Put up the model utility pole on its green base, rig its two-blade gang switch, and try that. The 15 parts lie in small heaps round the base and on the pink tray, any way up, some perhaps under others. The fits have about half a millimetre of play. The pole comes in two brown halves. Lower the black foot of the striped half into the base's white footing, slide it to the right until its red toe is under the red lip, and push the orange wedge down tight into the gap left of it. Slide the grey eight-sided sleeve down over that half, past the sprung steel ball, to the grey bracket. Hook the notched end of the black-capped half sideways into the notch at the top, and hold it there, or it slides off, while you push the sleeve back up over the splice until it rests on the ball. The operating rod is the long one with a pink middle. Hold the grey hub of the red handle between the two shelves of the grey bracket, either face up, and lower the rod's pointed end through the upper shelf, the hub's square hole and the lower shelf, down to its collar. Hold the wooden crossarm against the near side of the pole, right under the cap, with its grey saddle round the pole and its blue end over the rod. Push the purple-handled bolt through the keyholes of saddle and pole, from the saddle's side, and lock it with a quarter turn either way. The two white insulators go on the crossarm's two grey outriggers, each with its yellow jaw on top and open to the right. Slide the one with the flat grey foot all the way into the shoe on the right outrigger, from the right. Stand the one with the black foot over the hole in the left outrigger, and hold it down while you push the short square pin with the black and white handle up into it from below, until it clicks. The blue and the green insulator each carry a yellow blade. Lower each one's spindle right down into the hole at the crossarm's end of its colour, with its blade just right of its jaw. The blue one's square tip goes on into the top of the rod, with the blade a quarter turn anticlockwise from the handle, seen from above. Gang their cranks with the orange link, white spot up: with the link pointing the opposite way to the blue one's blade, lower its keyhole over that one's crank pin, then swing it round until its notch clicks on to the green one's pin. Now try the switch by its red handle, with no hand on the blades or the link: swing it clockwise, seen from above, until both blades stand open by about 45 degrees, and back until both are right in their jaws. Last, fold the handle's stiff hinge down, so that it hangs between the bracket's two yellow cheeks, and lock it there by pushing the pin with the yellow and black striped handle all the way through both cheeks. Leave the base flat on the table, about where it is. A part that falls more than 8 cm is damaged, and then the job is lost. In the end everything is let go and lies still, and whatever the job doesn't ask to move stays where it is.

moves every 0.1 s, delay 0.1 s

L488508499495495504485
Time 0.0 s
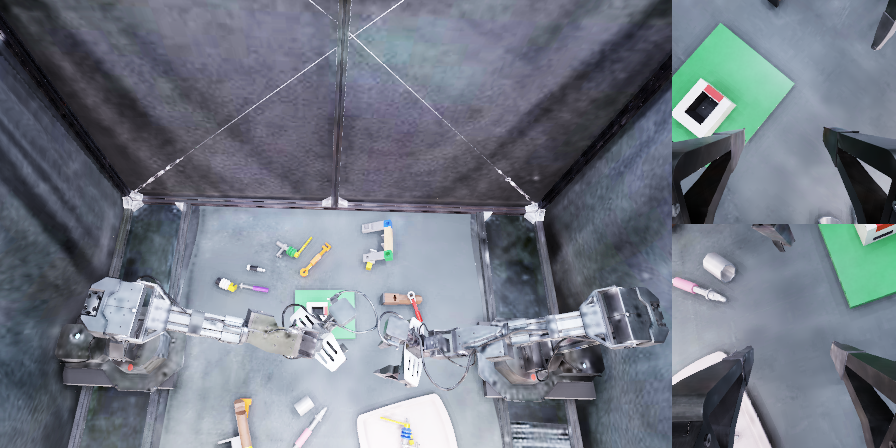C565 R532788300431572496522526594060 L506787312538589524436507577059

L476516499491490507485
L458522498484481512491
L445523498479474515500
L437519492475470517500
L436514487474468517500
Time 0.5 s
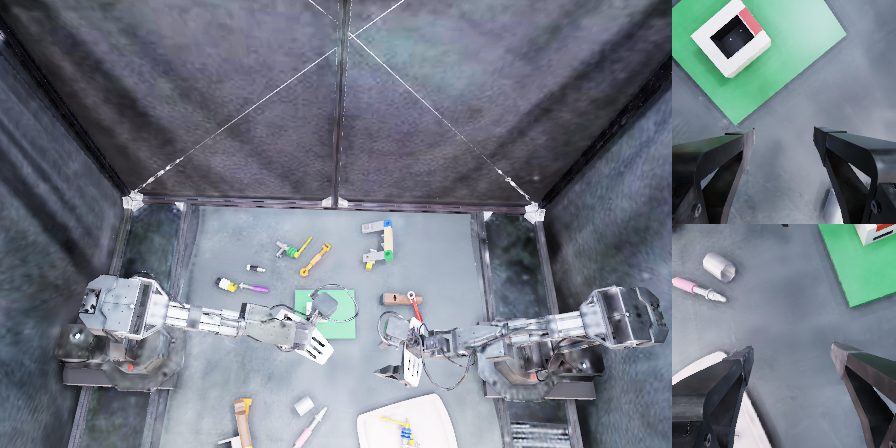C565 R532788300431572496522526594060 L483799310510599505413507548044

L438510477472468518500
L441507469471468519500
L447502460470469519500
L452499454469469518500
L462496447469471516500
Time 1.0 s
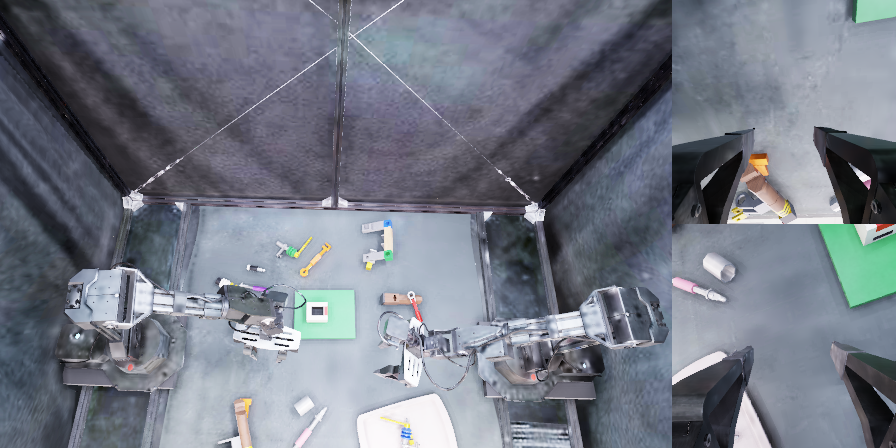C565 R532788300431572496522526594060 L461801297490594467401492506044

L469496443469471516500
L479499443473474514500
L485504446476478512500
L491510458485486508500
L494514468492493505500
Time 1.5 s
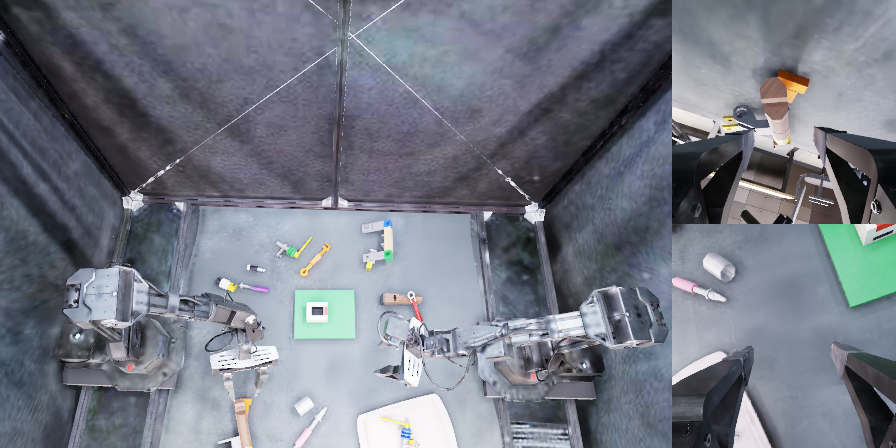C565 R532788300431572496522526594060 L453801275494573432407471478044

L496510481497497503500
L495506490498499502500
L496503495
L496502496
L496502497
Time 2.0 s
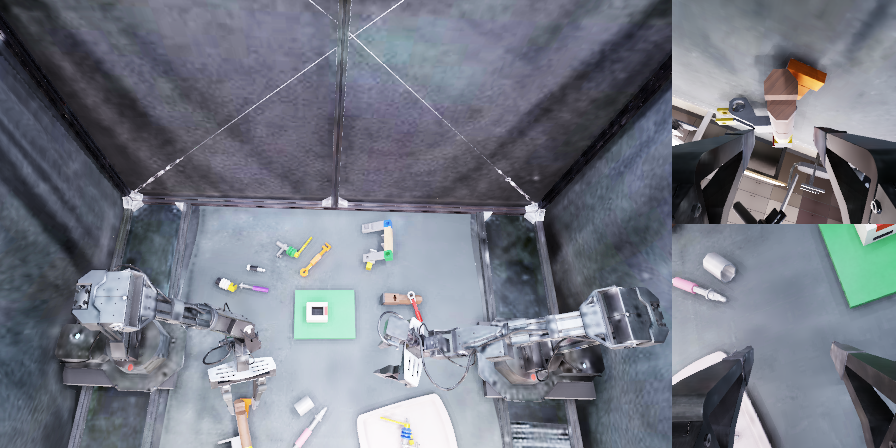C565 R532788300431572496522526594060 L452804271495571430408470476044

L496501497
L497501497
L498501498
L498500498
hold
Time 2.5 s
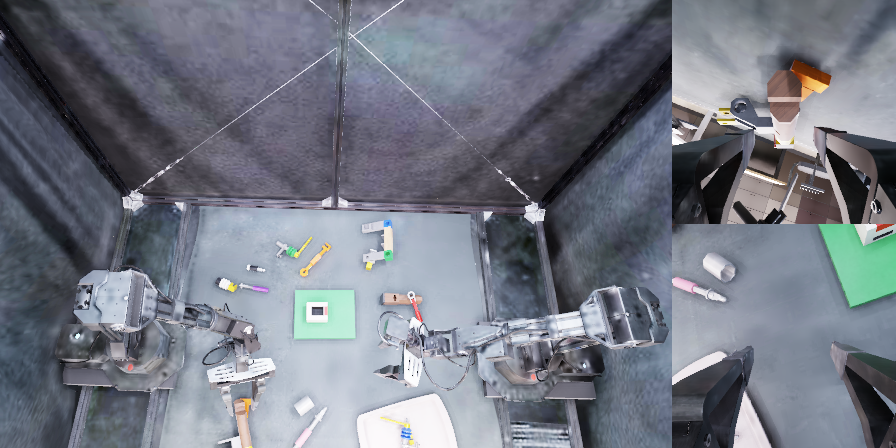C565 R532788300431572496522526594060 L452804270494571430408469476044

hold
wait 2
L500505494
L500511489
L499515486
L499516486
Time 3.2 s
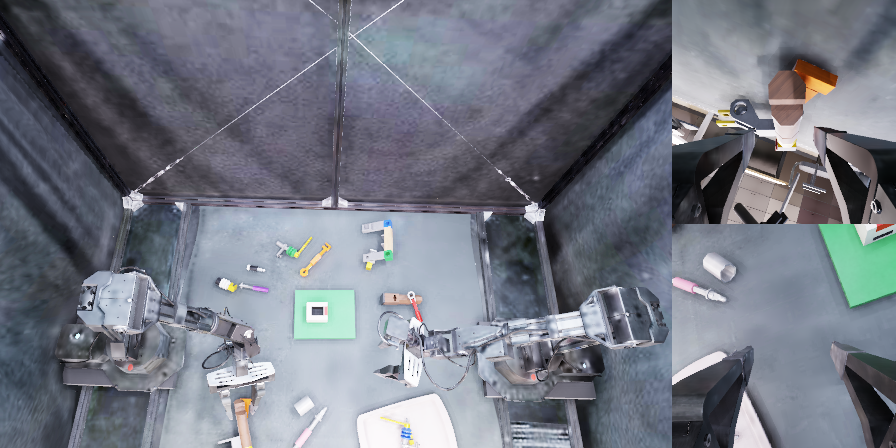C565 R532788300431572496522526594060 L451807267494570429408469477044

L500514488
L499513490
L500508495
L500505499
L500502501
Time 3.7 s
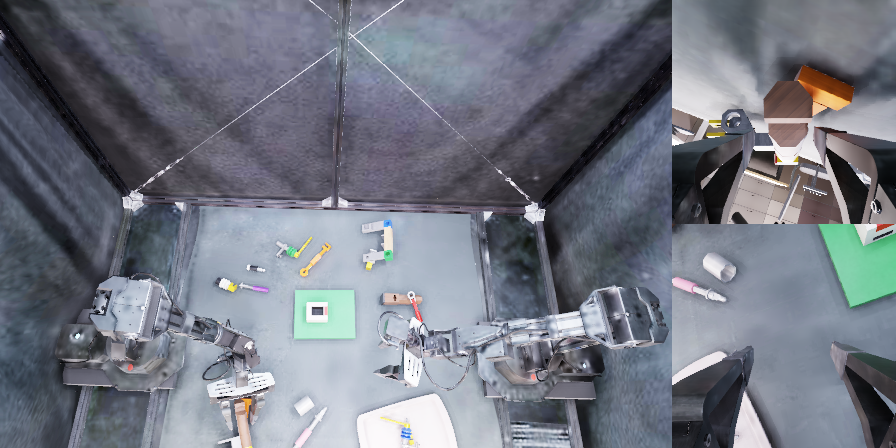C565 R532788300431572496522526594060 L451811263494570429408469477044

hold
hold
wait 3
L500501501500499500460
L500501501500499501460
L500500501500500501471
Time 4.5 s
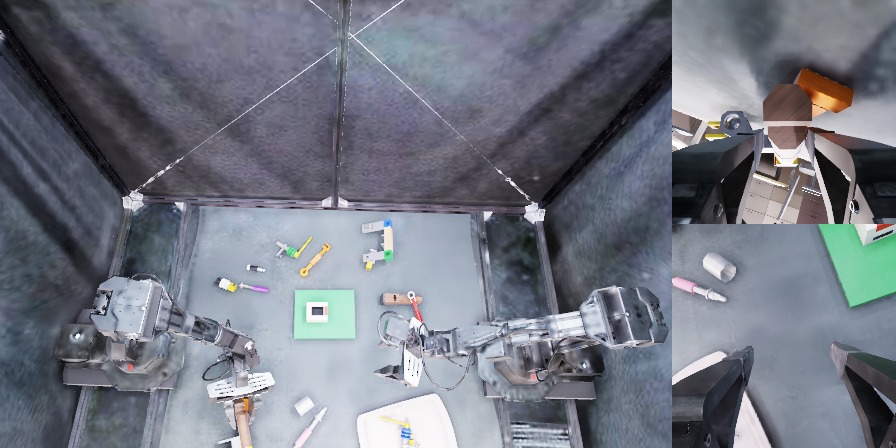C565 R532788300431572496522526594060 L451811263494571429408469477023

L501500501500500500478
L500500500500500500478
L501500500500499500478
L501490500
L501480500500500500490
L502470499
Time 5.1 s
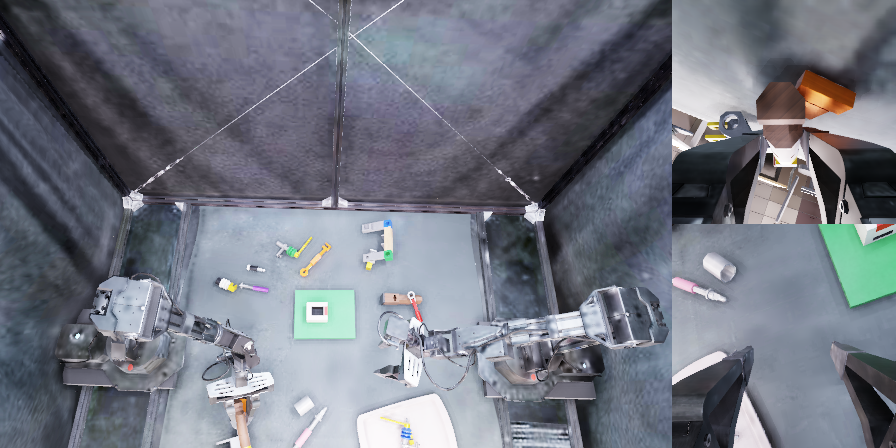C565 R532788300431572496522526594060 L450809263493571430409467476023

L502467499
L504476499
L504486499500501497490
L505492499
L506494499
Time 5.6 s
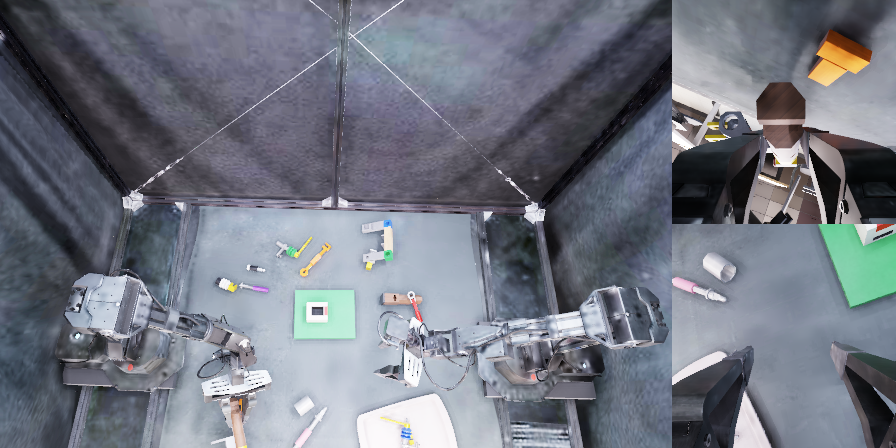C565 R532788300431572496522526594060 L449802263492571430409467477023

L506494499
L506494499
L504496499
L503497499
L502498499
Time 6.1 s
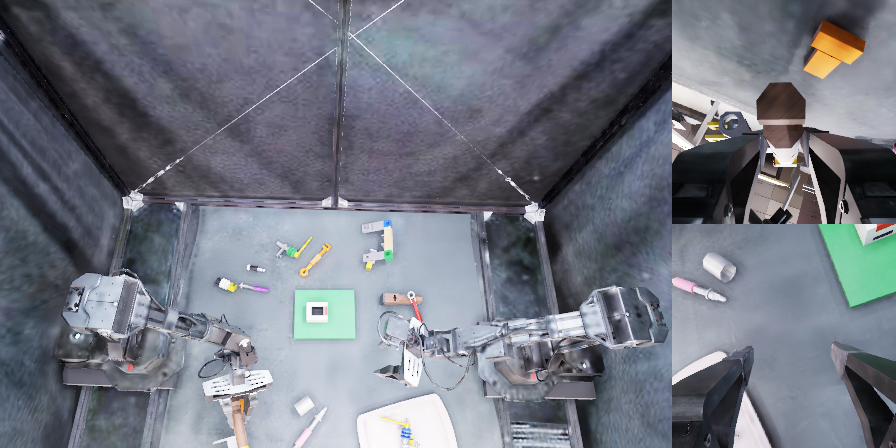C565 R532788300431572496522526594060 L451801263493571430408468477023

hold
hold
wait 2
L506496501498506494490
L513493503497511488490
L524486508496518479490
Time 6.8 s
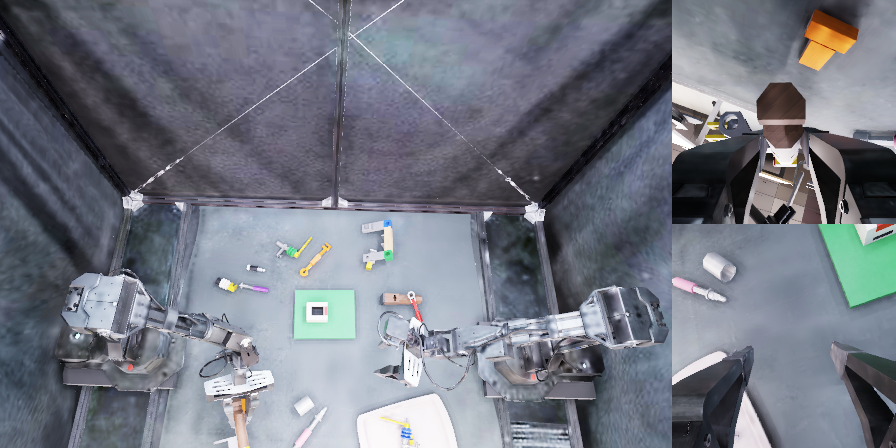C565 R532788300431572496522526594060 L453799263494570429405475484023

L533482512495522473490
L538477516495525468490
L538476518495527466490
L537475521497527464490
L536474523497527464490
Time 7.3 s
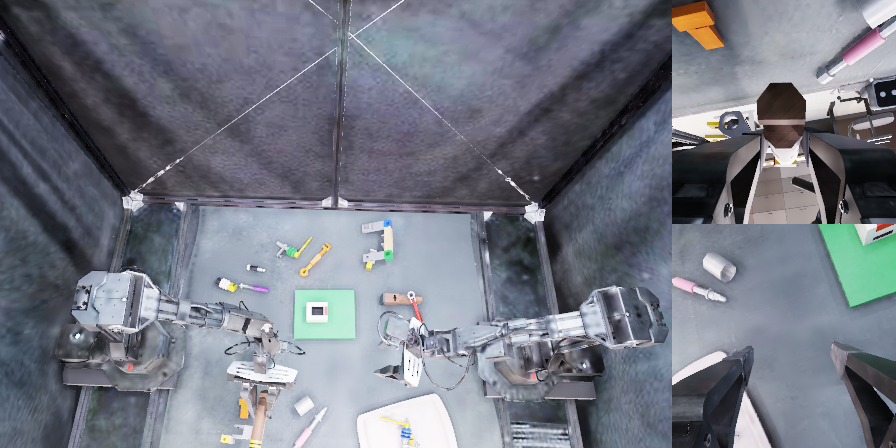C565 R532788300431572496522526594060 L467789269498566425406525524023

L533475526498527464490
L532476528499527464490
L530477531500527464490
L528478532501527463490
L526479535501528463490
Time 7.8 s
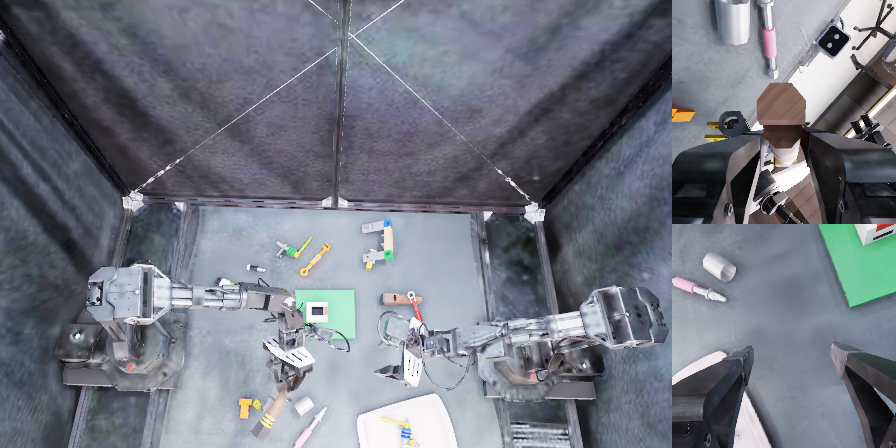C565 R532788300431572496522526594060 L482778282502564423459571558023

L524480537502528464490
L522482539502528464490
L520484540503528464490
L518487543503529464490
L516488544503529464490
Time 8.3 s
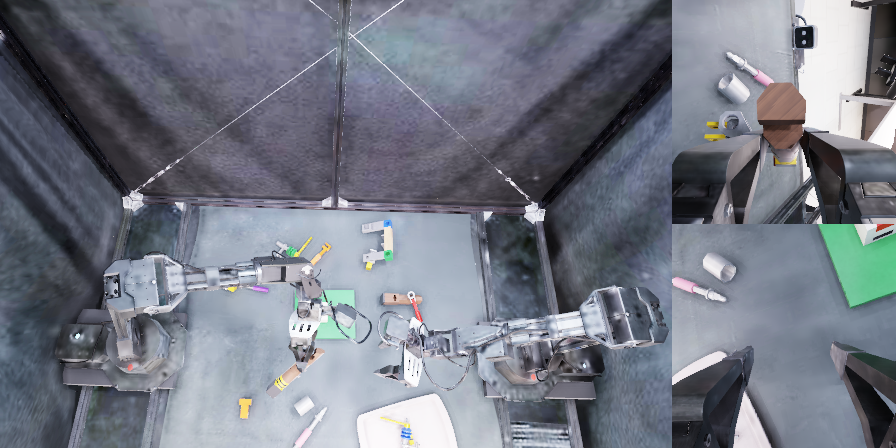C565 R532788300431572496522526594060 L491771298502565424531572562023

R494505495497502493500 L514491546503529464490
R487510490494503486500 L512494547504529465490
R477515489494510477500 L510498548503529466490
R472518489494515471500 L508500548503530466490
R471518503502522471500 L505506549503530467490
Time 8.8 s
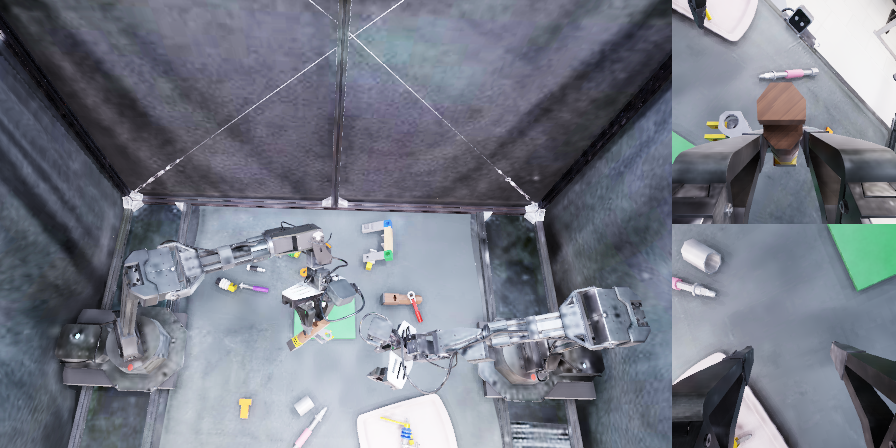C565 R527795297453588497540525588060 L496770315501567425583542538023

R471515516510527473500 L504511548503530468490
R472507527518532480500 L502516543502525472490
R472500533522533486500 L501518537502521476490
R472492534526533493500 L500520525501513485490
R473487534527533498500 L500520514501506492490
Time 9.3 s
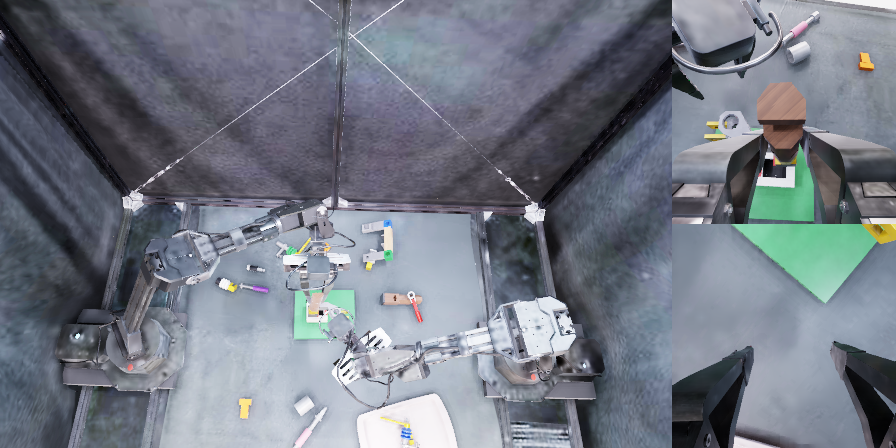C565 R517802309491594533581488557060 L497776331500568427600504503023

R477482528525528503500 L501513506500502497490
R480481522523523505500 L500507503
R484481515518516506500 L499503502
R487482510514512506500
R491484505508507506500
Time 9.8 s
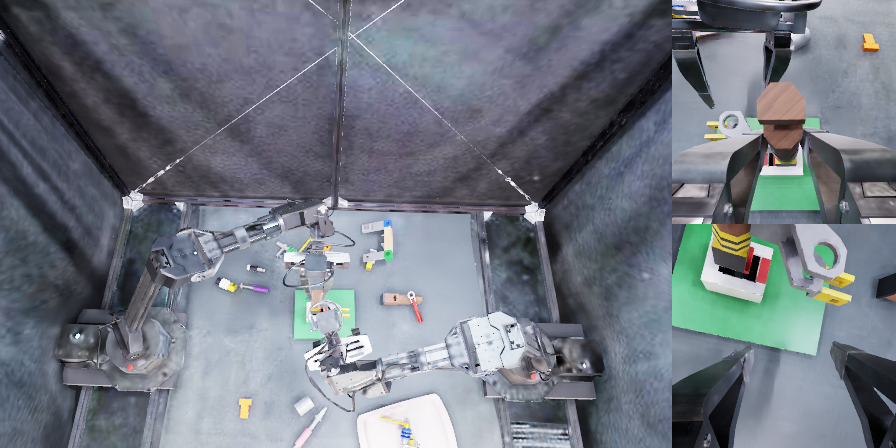C565 R510799318505579562595478521060 L498780332500569427600502502023

R494486502504503504500
R496488499502501503500
R496489499501500503500
R496489498501500503500
R495488498501500504500
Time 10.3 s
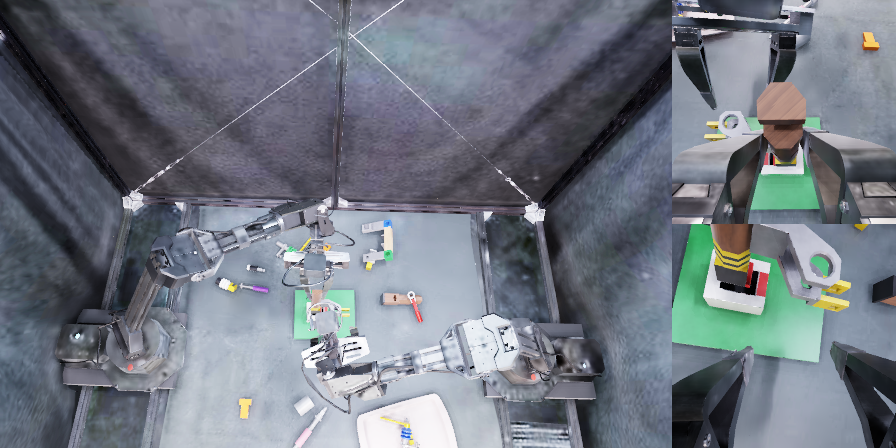C565 R509798319505577564596478518060 L498779333500568427600501501023

R496490498500500503500
R498491500
R499492500
R499494500
R499496500
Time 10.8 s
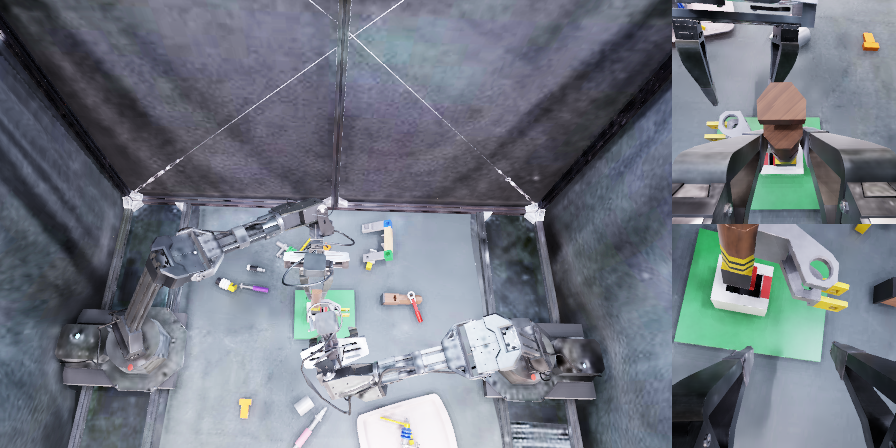C565 R509796319503577564596480518060 L498780332500568427600501501023

hold
hold
hold
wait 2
L501501497502500498490
L502502495503499496490
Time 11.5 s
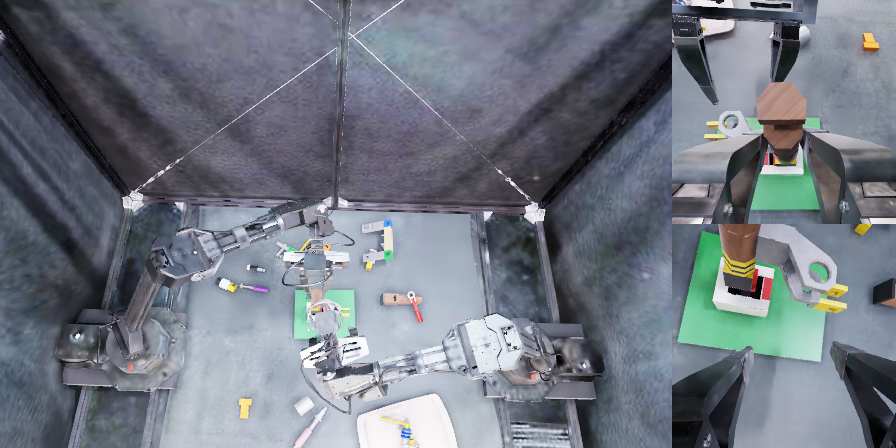C565 R509796319503577564596481518060 L498780332501568427600501502023

L501500496503499496490
L501498497502500497490
L501498497
L502498498
L502497498
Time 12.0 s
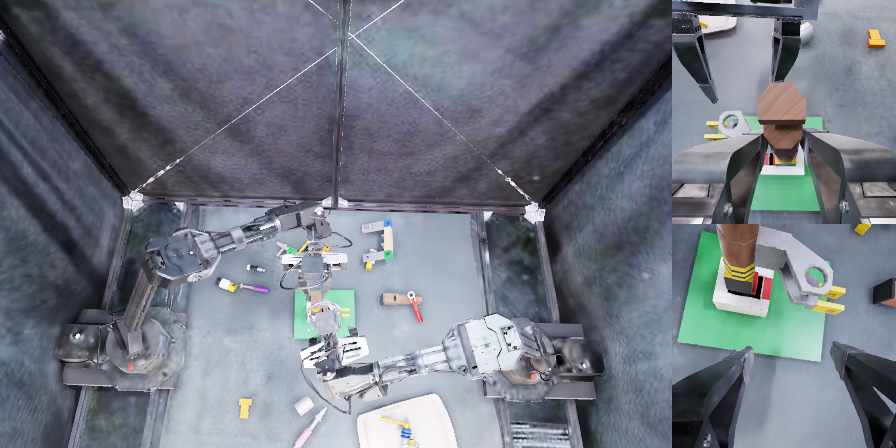C565 R509796319503577564596481518060 L498781332503569428600499503023

L502497498
L502498498
L501498498
L500497499
L499498500
L499498500
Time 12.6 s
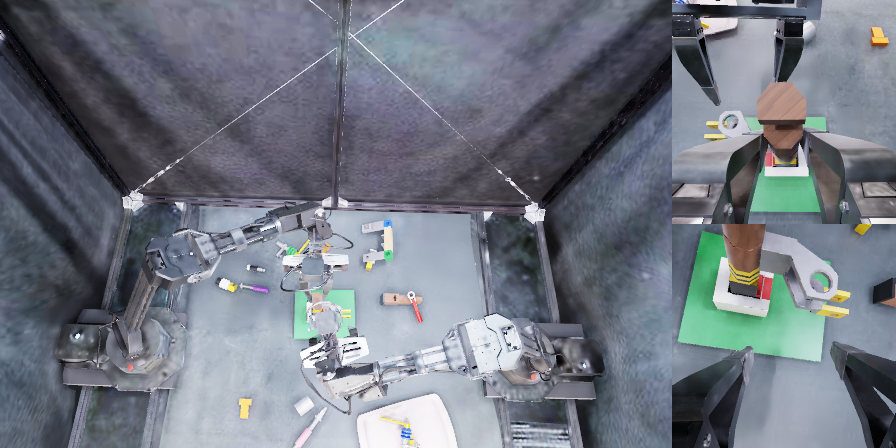C565 R508796319503577564596481518060 L498781331503570428600498502023

L499498500
hold
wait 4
L500503501
L500505500501500501490
L500507500
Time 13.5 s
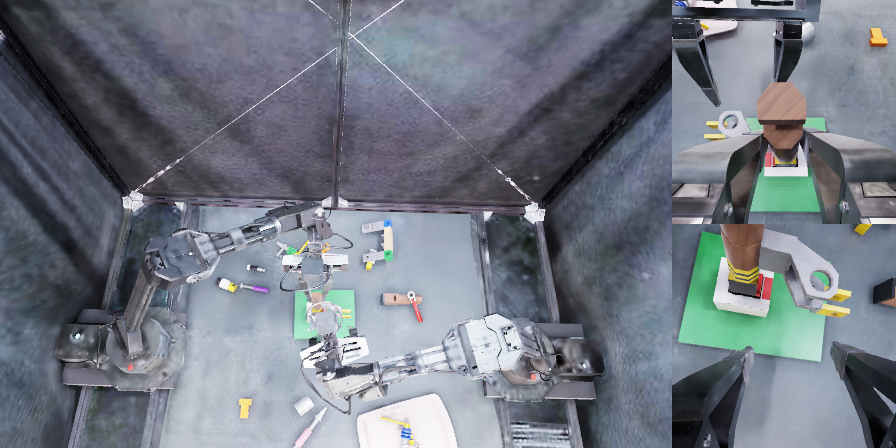C565 R508796319503577564596481518060 L498781331503570429600498502023

L500509500
L501507499
L500506499
L500506500
L500505500
